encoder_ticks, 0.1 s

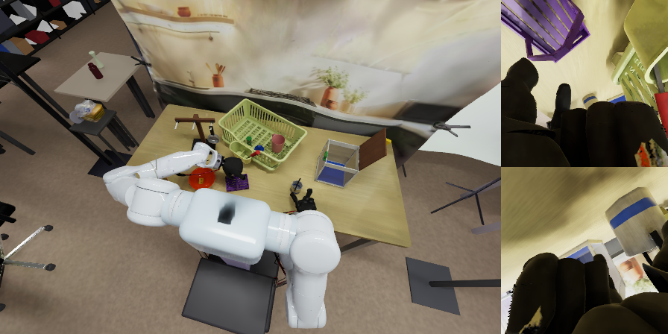R joints -126 -79 79 -101 -41 20 -40, 339 -256 39, 82 45 -34, -48 88 0, 72, tips -16 -92 213, -9 -191 200, -4 -126 111, 10 -126 101, 20 -115 89. L joints 67 -32 -39 -113 78 -38 3, 323 94 125, -23 -9 -97, 36 -93 0, 34, tips 6 133 199, 14 173 190, -1 135 104, 16 126 89, 28 121 85. Camera -138 -92 1042, 50 12 -86, 24 -97 0
619,1146,2948,903,1586,2279,1591,72,-16,-92,213,-9,-191,200,-4,-126,111,10,-126,101,20,-115,89,2813,1681,1602,764,2934,1613,2086,34,6,133,199,14,173,190,-1,135,104,16,126,89,28,121,85

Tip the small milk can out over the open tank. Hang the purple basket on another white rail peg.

649,1140,2942,935,1586,2268,1591,74,-15,-92,213,-9,-191,200,-4,-126,111,10,-126,101,20,-115,89,2818,1672,1611,785,2953,1617,2102,33,6,133,199,14,173,190,-1,135,104,16,126,89,28,121,85
